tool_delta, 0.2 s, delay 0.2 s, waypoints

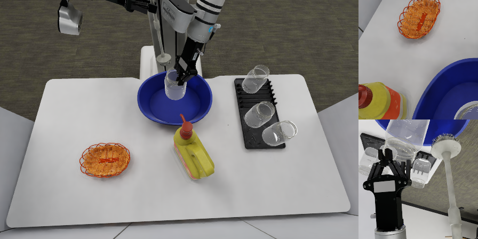R -66 300 433, 92 39 9, -20 25 95, 16. L 12 440 298, -28 89 -36, -45 21 87, 6. Camera 650, 2 93 36, 100 -2 0

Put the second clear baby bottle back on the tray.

R500496501500500500484 L501498498500500500494
